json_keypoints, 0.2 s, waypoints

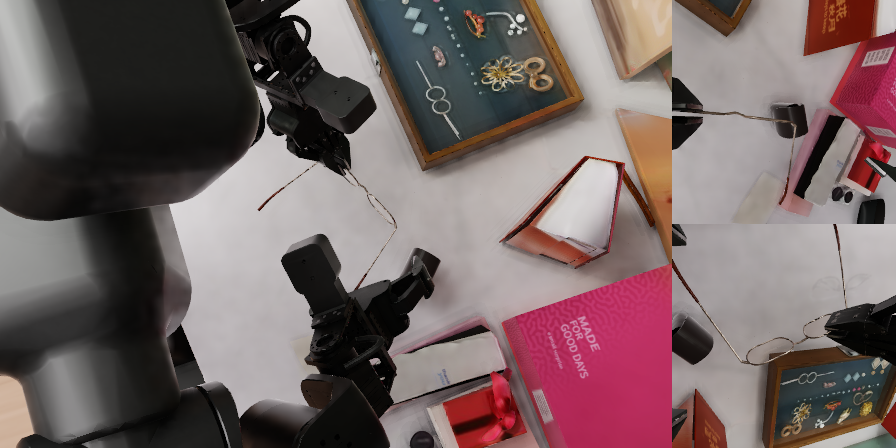R 245 -104 173, 35 50 -79, 91 1 41, 107. L 241 50 164, 22 -55 -81, -86 -50 10, 3. Camera 155 -214 1190, 6 18 -98, 95 -31 0
{"right": {"points": [202.6, -163.9, 268.7, 186.9, -104.8, 147.4, 303.1, -104.0, 199.6]}, "left": {"points": [214.6, 115.3, 260.9, 231.5, 44.1, 165.2, 251.5, 55.7, 162.9]}}

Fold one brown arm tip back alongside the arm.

{"right": {"points": [202.8, -147.5, 268.9, 187.4, -87.8, 147.9, 303.5, -87.4, 200.3]}, "left": {"points": [237.6, 114.8, 271.6, 247.7, 45.3, 173.7, 266.4, 52.4, 172.7]}}
